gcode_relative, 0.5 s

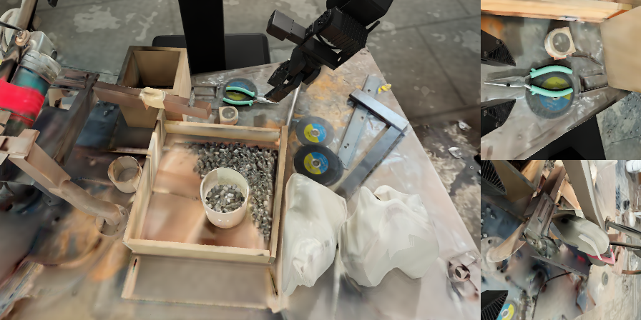R 274 -329 243, 79 23 -56, 28 -96 2, 108. L 314 204 59, -11 -49 -86, -97 23 0, 44. Camera 861 120 747, -45 1 -89, 1 100 0

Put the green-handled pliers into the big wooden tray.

T2 G91 G1 X-2.2 Y-10.3 Z-19.7 A0.1 B-0.4 C1.2 S42.1
